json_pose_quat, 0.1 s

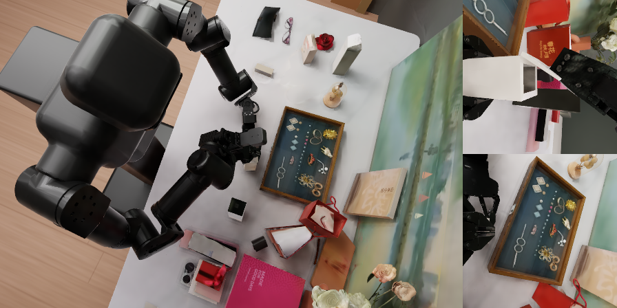R 307 121 169, 53 25 -81, 43 -90 0, 0. L 298 117 59, 42 -88 -24, -90 -43 -2, 43. Camera 341 -170 1198, -10 24 -96, 92 39 0
{"right": {"position": [0.307, 0.121, 0.169], "rotation": [0.069, -0.927, -0.208, -0.304], "gripper": 0.000}, "left": {"position": [0.298, 0.117, 0.059], "rotation": [0.324, 0.662, -0.425, 0.525], "gripper": 0.043}}

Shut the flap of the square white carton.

{"right": {"position": [0.293, 0.115, 0.154], "rotation": [0.069, -0.928, -0.210, -0.301]}, "left": {"position": [0.297, 0.117, 0.059], "gripper": 0.000}}
